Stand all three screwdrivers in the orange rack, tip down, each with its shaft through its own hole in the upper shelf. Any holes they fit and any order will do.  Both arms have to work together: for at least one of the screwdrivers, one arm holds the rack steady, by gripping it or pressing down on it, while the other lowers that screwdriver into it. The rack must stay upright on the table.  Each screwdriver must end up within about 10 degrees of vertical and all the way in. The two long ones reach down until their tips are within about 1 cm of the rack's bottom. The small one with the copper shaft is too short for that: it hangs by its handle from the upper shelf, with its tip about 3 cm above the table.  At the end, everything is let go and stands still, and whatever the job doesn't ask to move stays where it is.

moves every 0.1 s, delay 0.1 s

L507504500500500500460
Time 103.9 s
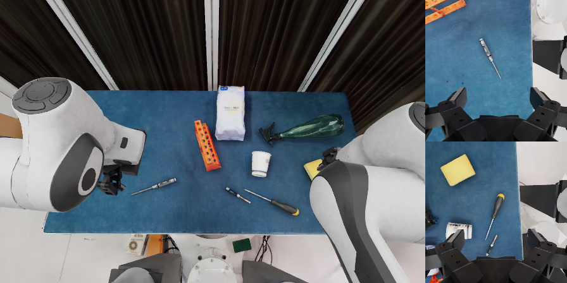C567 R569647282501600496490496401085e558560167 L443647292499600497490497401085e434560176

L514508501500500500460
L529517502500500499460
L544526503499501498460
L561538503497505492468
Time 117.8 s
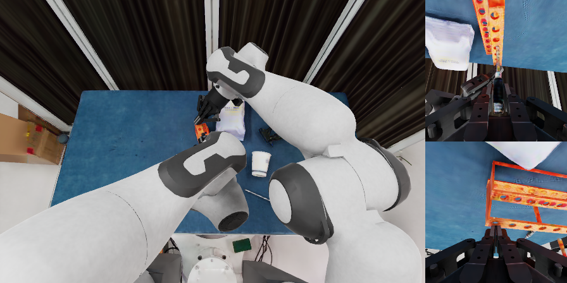C567 R484694353442574466550499413002e549593271 L493675327479556580403500474014e449554225

R499506503
R499508503
R499509503
R499509502
R499510502
R499511502
R499511502
R499511502
R499512502 L502499500501500497490
R499512502 L504500501502500494490
R499513502 L503503501502500494490
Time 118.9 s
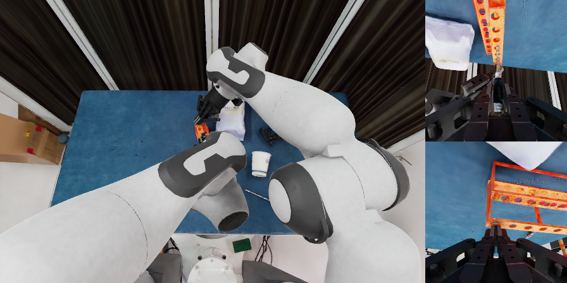C567 R484695353442574466550499413002e549593271 L493675327479556580403502474014e449554225

R499513502 L502506501501500496490
R499513502 L500510500
R499513502 L499511500
R499513502 L499510500
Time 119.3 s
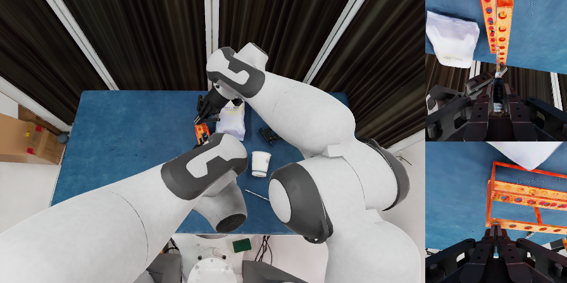C567 R484695353442574466550499413002e549593271 L494675328482555581404506474014e449554225

R499513502 L498508500
R499514502 L498505501
R499514502 L498504501
R499514502 L498503501
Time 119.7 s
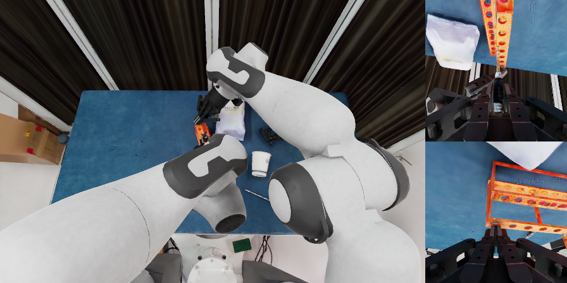C567 R484695353442574466550499413002e549593271 L494677327482556581404506474014e449554226

R499514502 L499503501
R499514502 L499502501
R499514502
R499514502
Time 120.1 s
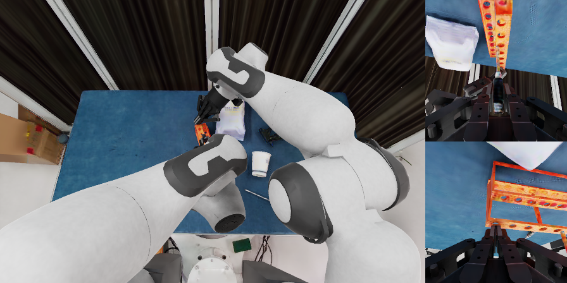C567 R484695353442574466550499413002e549593271 L493678327482556581404506474014e449555227

R499514502
R499514502
R499514502
R499514502 L501500501
R499514502 L501500502
R500515502 L500501501
R500515502 L500502501
R499515502 L500502500
R499515502 L500502500
R499515502 L500502500
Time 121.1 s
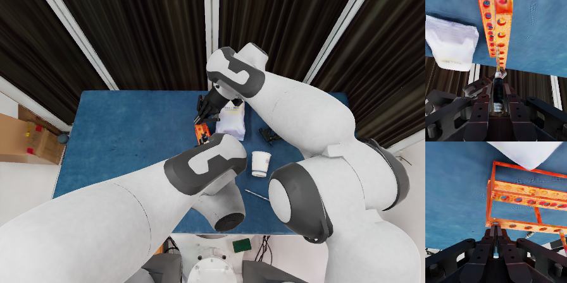C567 R484695353442574466550499413002e549593271 L493678328482556581404506474014e449555227

R500514502
R500514502 L500502500
R500514502 L500502500
R500514502 L501503500
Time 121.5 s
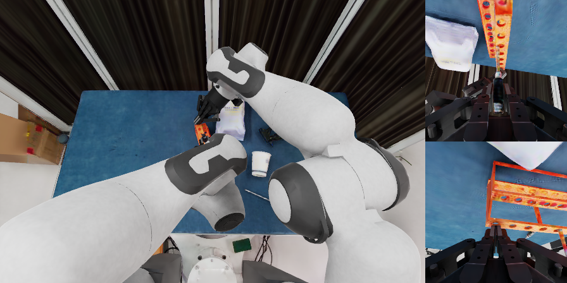C567 R484695353442574466550499413002e549593271 L493678328482556581404506474014e450555228

R499514502 L501503500
R500514502 L501504500
R500515502 L501506499
R500515502 L501508499
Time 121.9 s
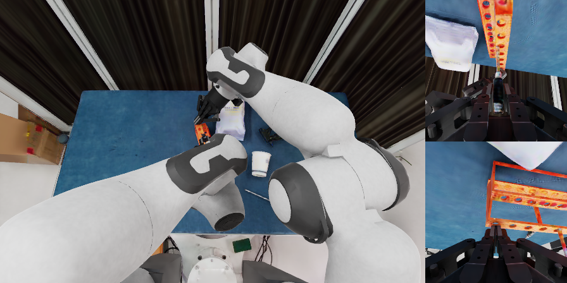C567 R484695353442574466550499413002e549593271 L493679328482556581404506474014e450555228

R499515502 L501511498
R499515502 L501514498
R499515502 L501517498
R499515502 L501518497
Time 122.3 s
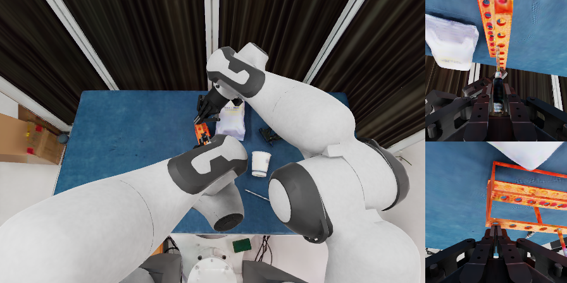C567 R484695353442574466550500413002e549593272 L493679329482555582404507474014e450555229

R500515502 L501521496495500502490
R500515502 L501524496492500503490
R500515502 L502527496490500504490
R500515502 L501530495487500505490
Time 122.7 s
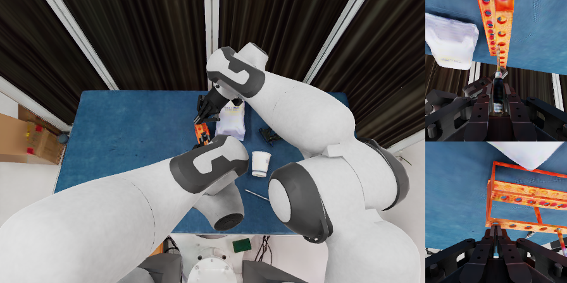C567 R484695353442574466550500413002e549593272 L493679330482554582403506475014e450555230

R500515502 L500533494485499505490
R500515502 L499535492484499504490
R500515502 L498538490486499503490
R500515502 L500500500500500500490
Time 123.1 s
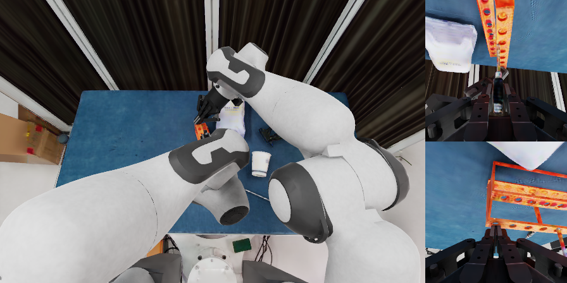C567 R484695353442574466550500413002e549593272 L494679331479556580403500475014e450556231

R500514502 L500500500500500500490
R500514502
R500514502
R500515502 L499499496500500499490
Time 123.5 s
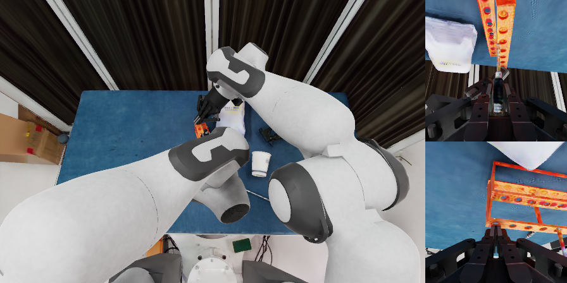C567 R484695353442574466550500413002e549593272 L494679332479556580403500475014e450556232

R500515502 L498498493500500497490
R500515502 L497497490501500496490
R500514502 L496496488501500496490
R500514502 L495495486501501496490
R500514502 L496496486500501496490
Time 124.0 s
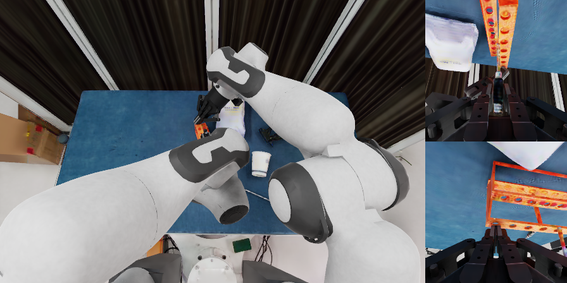C567 R484695353442574466550500413002e549593272 L494679332480556581404503474014e450556231

R500514502 L496497487
R500514502 L496497489
R500514502 L496497490
R500514502 L496497491
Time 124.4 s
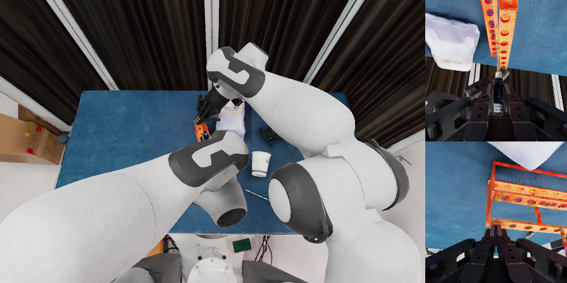C567 R484695353442574466550500413002e549593272 L494679330481556581404505474014e450555230

R500514502 L496497491
R500514502 L497497492
R500515502 L497497494
R500515502 L498497497
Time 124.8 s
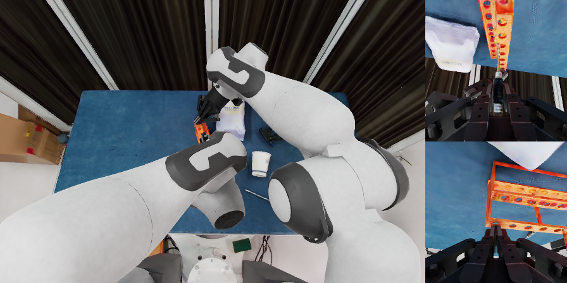C567 R484695353442574466550500413002e549593272 L494679329482557580403506475014e450555229

R500515502 L499498500
R500515502
R500514502 L501500502
R500514502 L501501502
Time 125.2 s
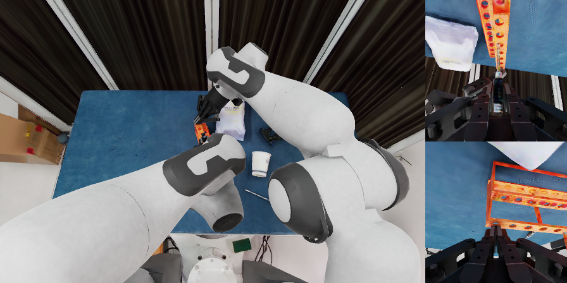C567 R484695353442574466550500413002e549593272 L493678328482556581403506475014e449555227

R500514502 L501501502
R500514502 L501501502
R500514502 L501501502
R500514502 L502501501
R500515502 L502501501
R500515502 L502501501
R500515502 L502501501
R500514502 L502501501
R500514502 L502501501
R500514502 L501502501
R500514502 L501502501
R500514502 L501502500
R500515502
R500515502
R500515502
R500514502
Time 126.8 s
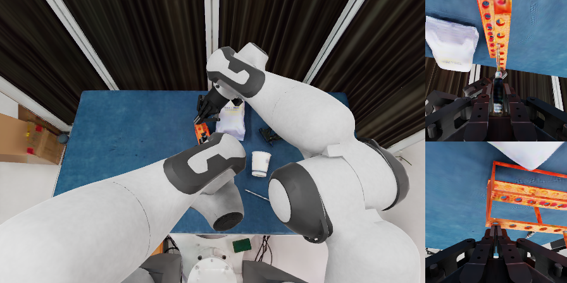C567 R484695353442574466550500413002e549593272 L493678328482557581403506475014e449555228

R500514502
R500514502 L500500501
R500514502
R500514502 L500501501
R500515502
R500515502 L500502501
R500515502 L500502501
R500515502 L500502501
R500515502 L499502501
R500514502 L499502501
R500514502 L499503501
R500514502 L499503501
R500514502 L499504501
R500514502 L499506501
R500514502 L499508500
R500515502 L499511500
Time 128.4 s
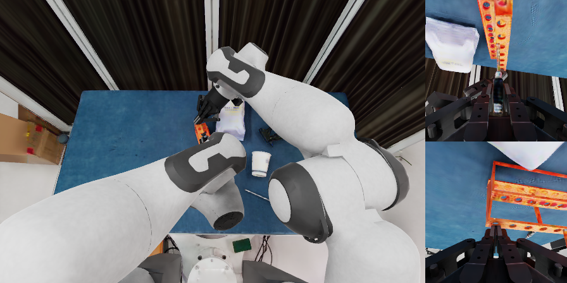C567 R484695353442574466550500413002e549593272 L493679328483557580403506475014e449555228

R500515502 L499513500
R500515502 L499516499
R500515502 L499519499
R500514502 L499520498
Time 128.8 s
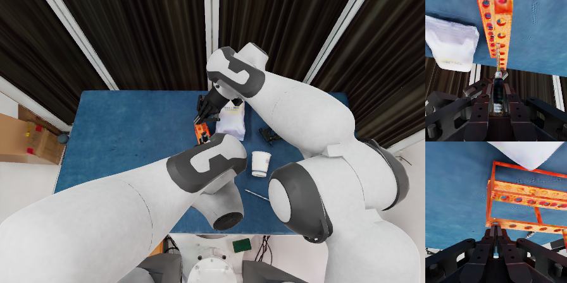C567 R484695353442574466550500413002e549593272 L493679329483555581403506475014e450555229

R500514502 L500523497496499501490
R500514502 L500526497493499503490
R500514502 L501528496491500504490
R500514502 L500531495488499504490
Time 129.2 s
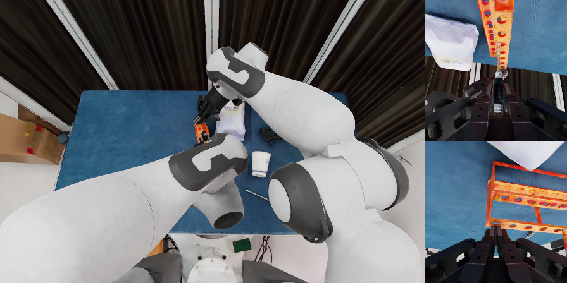C567 R484695353442574466550500413002e549593272 L493679330482555582403505475014e450555230

R500515502 L499534493486499504490
R500515502 L499536492485499504490
R500515502 L498539490487499503490
R500515502 L497542488488499501490
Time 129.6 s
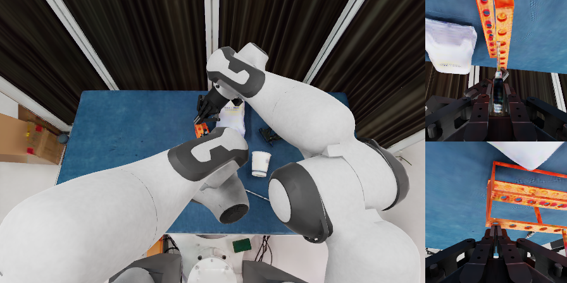C567 R484695353442574466550500413002e549593272 L494679332479557579403499475014e450556232

R500515502 L500500500500500500490
R500515502 L500500500
R500515502
R500515502
R500515502 L499499496501500498490
R500515502 L498498494501500497490
R500515502 L497497491502500495490
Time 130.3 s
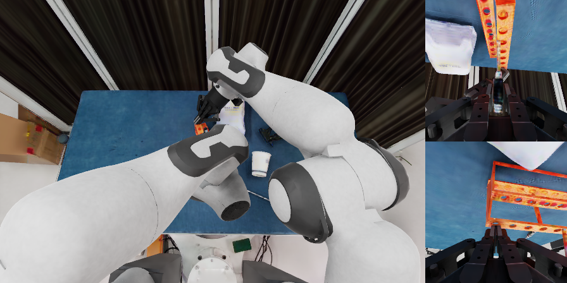C567 R484695353442574466550500413002e549593272 L494679332479557579403499475014e450556232

R500515501 L495496488503501494490
R500515502 L494495487503501494490
R500515502 L493496487502501496490
R500515502 L493497490
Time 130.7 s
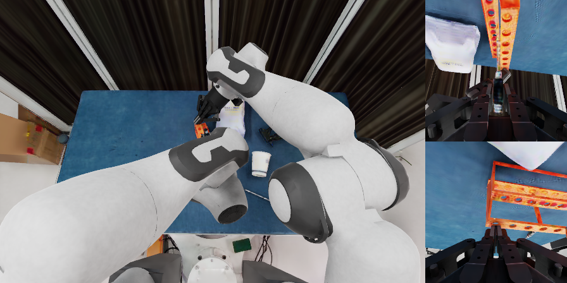C567 R484695353442574466550500413002e549593272 L495680331481557580403504475014e450556232

R500515502 L493496492
R500515502 L494496493
R500515502 L494495494
R500515502 L494495494
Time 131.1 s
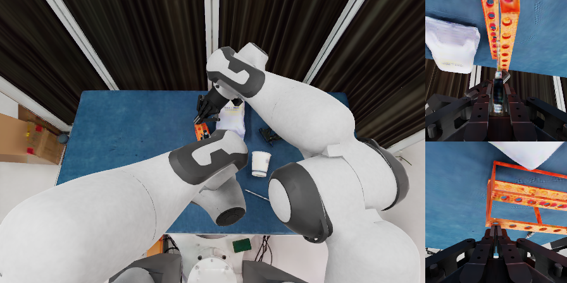C567 R484695353442574466550500413002e549594272 L494680331482557580403505475014e450556231

R500515502 L495495494
R500515502 L495495494
R500515502 L495495495
R500514502 L495495496
R501514502 L496497498
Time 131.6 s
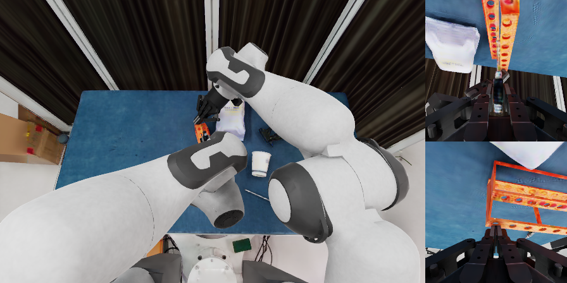C567 R484695353442574466550500414002e549594272 L494679329483556581403505476014e450555230

R501514502 L498498500
R501514502
R501514502 L501501501
R501514502 L502502501
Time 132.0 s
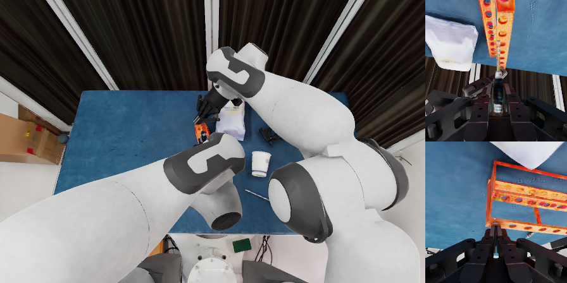C567 R484695353442574466550500413002e549594272 L493678329483556581403506476014e449555228

R501514502 L502502501
R501515502 L501502501
R501515502 L501502501
R501515502 L501502501
R501515502 L501502501
R501514502 L501502501
R501514502 L501502501
R501514502 L501502501
R501514502 L501502501
R501514502 L502502502
R501515502 L502501502
R501515502 L502500502
R501515502 L501499502
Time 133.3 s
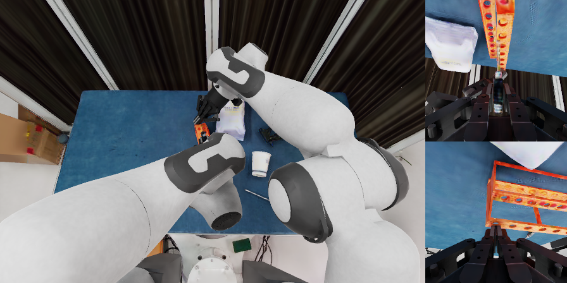C567 R484695353442574466550500413002e549594272 L493679329483556581403505476014e449555228

R501514502
R501514502
R501514502
R501514502 L498500501
R501514502 L497500501
R501514502 L497500501
R501515502 L498501501
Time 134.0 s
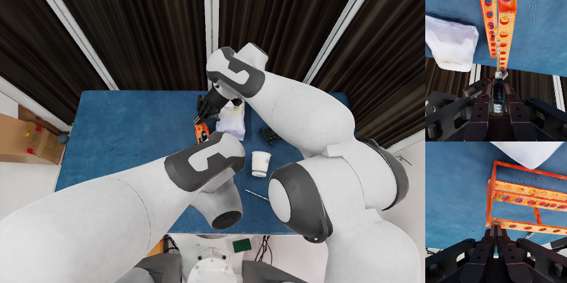C567 R484695353442574466550500413002e549594272 L493679329483556581403506476014e449555229

R501515502 L498502500
R501515502 L499502500
R501515502 L499502500
R501514502 L499502500
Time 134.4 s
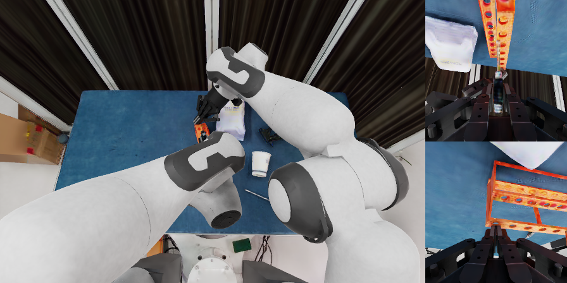C567 R484695353442574466550500413002e549594272 L493679329483556581403505476014e449555229

R501514502
R501514502 L499502500
R501514502 L499503500
R501515502 L499503500
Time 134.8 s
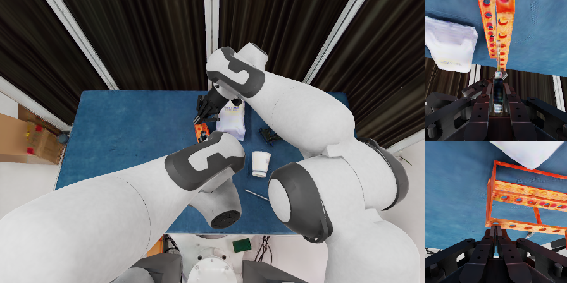C567 R484695353442574466550500413002e549594272 L492679329483556581403506476014e449555229

R501515502 L499505500
R501515502 L499507500
R501514502 L499510500
R500514502 L499512499
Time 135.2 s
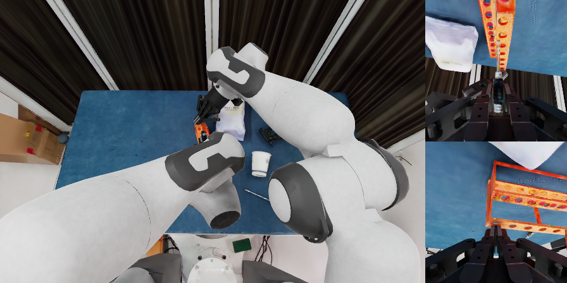C567 R484695353441574466550500413002e549594272 L493679330484556581403506476014e449555229

R500514501 L499515499
R500514501 L499518499
R500514501 L499519498
R500514502 L499522497496499502490
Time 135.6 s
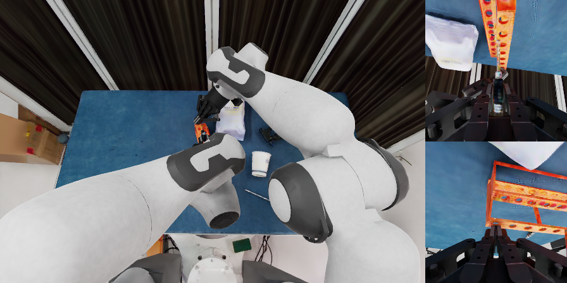C567 R484695353441574466550500413002e549594272 L493679330484555582403506477014e450555230

R500514502 L500525497493499503490
R500513502 L500527496490499504490
R500513501 L500530495488499505490
R500513501 L500533493486499506490
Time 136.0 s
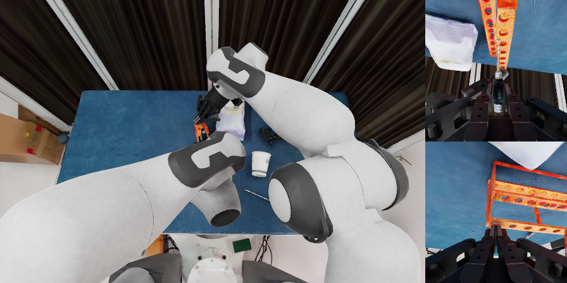C567 R484695353441574466550500413002e549594272 L493680332483555582403504476014e450556232

R500513501 L499534491485499505490
R500513501 L498537488486499504490
R500513501 L497539486488499502490
R500513501 L497539484489499502490
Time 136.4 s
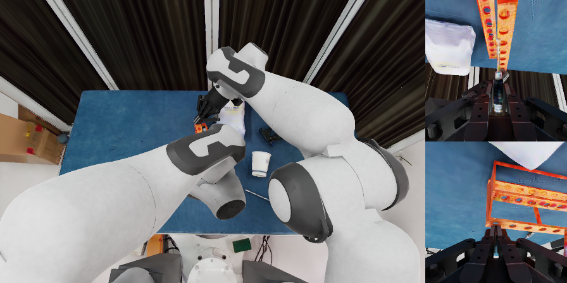C567 R484695353441574466550500413002e549594272 L493680333480558579403500476014e450556233

R500513501 L500500500500500500490
R500513501 L500500500
R500513502
R500513501
R500513501 L499499496501500498490
R500513501 L498497493501500497490
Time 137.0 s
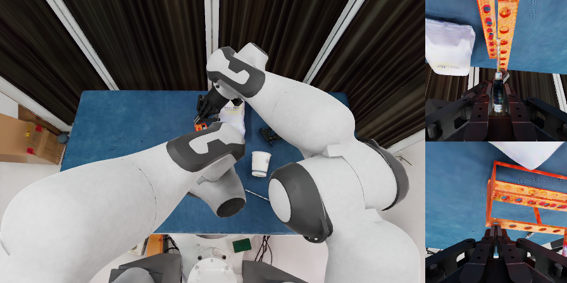C567 R484695353441574466550500413002e549594272 L493681334480558579403499476014e450557234

R500513501 L497496490502500496490
R500513501 L495495488502500496490
R500513501 L494493486502500496490
R500513501 L494491486502500497490
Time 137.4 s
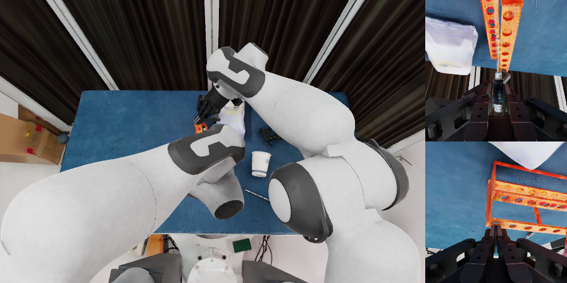C567 R484695353441574466550500413002e549594272 L493681334482557580403503476014e450557234

R500513501 L494491488
R500514501 L495493491
R501514502 L495494492
R501514502 L496494492
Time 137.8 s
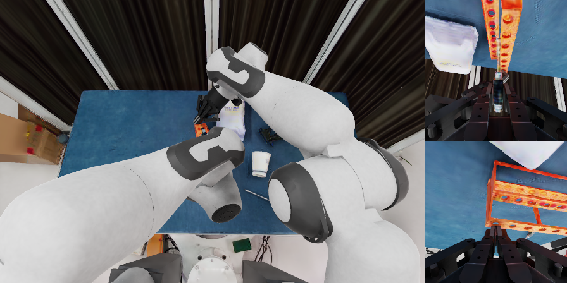C567 R484695353441573466550500413002e549594272 L493681332483557580403506475014e450556233

R501514502 L496494493
R501514502 L496494493
R501514502 L496494493
R501514502 L496495493
R501514502 L497495494
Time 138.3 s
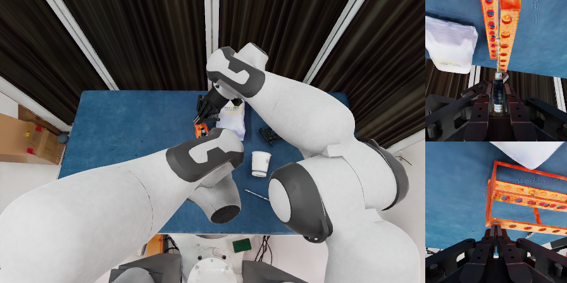C567 R484695353441573466550500413002e549594272 L492681332483557581403506476014e450556232

R501514502 L499496497
R501514502 L501498499
R501515502
R501515502 L502502501
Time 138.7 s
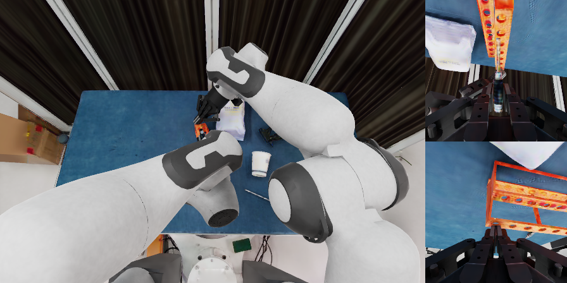C567 R484695353441573466550500413002e549594272 L491679330483556581403506476014e449555229

R501515502 L502502501
R501514502 L502502501
R501514502 L502503500
R501514502 L502503500
R501514502 L502503500
R501514502 L501504500
R501514502 L501504501
R501514502 L501504501
R501514502 L501504501
R501515502 L501502502
